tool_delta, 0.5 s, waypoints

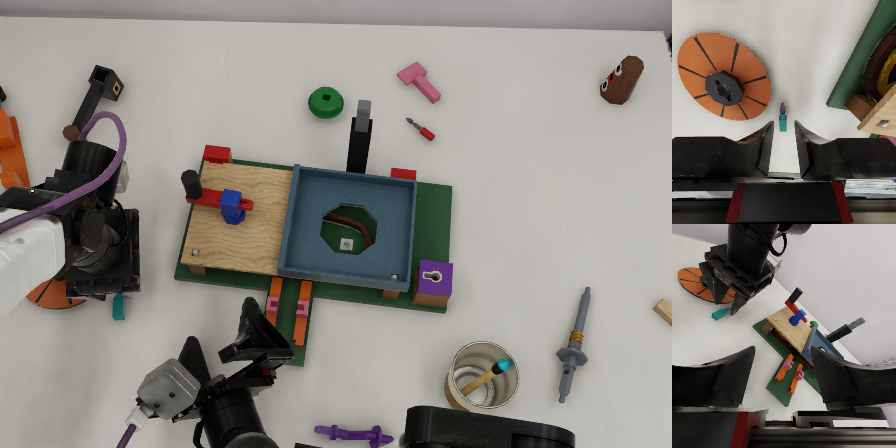R -100 760 243, -39 -1 92, 75 -58 32, 90. L -242 830 315, -4 97 26, 99 1 11, 34. Camera 863, 4 90 44, 100 -4 0

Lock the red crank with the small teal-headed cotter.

R500500500500500500501 L500500518499499501499
